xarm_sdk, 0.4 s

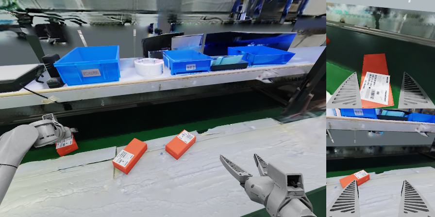R 348 -263 217, 93 0 -36, 1 -100 3, 119. L 590 595 83, 60 42 -68, 57 -82 -1, 118. Base. Camera 53 27 657, 81 -1 -58, -1 -100 0
right.set_servo_cartesian([348.0, -263.4, 217.4, 175.8, -68.6, 4.6])
right.set_gripper_position(843)
left.set_servo_cartesian([589.6, 595.5, 82.9, -179.5, -47.0, 34.6])
left.set_gripper_position(836)
base.move(0.0, 0.0, 0.0)

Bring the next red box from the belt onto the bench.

right.set_servo_cartesian([348.0, -263.4, 217.7, 175.7, -68.6, 4.6])
left.set_servo_cartesian([598.7, 626.8, 85.3, -180.0, -47.2, 39.7])
left.set_gripper_position(849)
base.move(-0.1, 0.1, 0.0)
